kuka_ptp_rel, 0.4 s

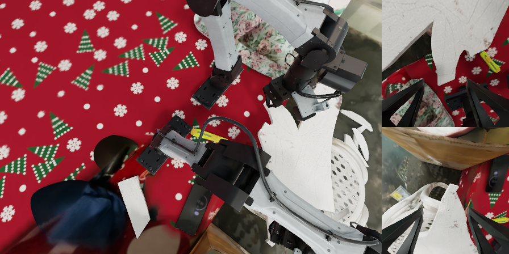R joints 6 126 119 -82 9 81, 431 -133 514, 3 -16 -99, -96 -26 1, 83. L joints 9 69 56 -71 4 33, 202 173 520, 11 -5 -99, -41 -91 1, 78. Camera 142 -181 1110, -15 18 -97, 77 64 0

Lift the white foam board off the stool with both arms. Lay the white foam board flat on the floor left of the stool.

R: PTP_REL {A1 -0.43, A2 -2.75, A3 -9.16, A4 6.59, A5 0.00, A6 -0.43}
R: GRIP(81.8)
L: PTP_REL {A1 -0.25, A2 -0.46, A3 -5.19, A4 4.93, A5 -0.03, A6 -0.29}
L: GRIP(77.1)
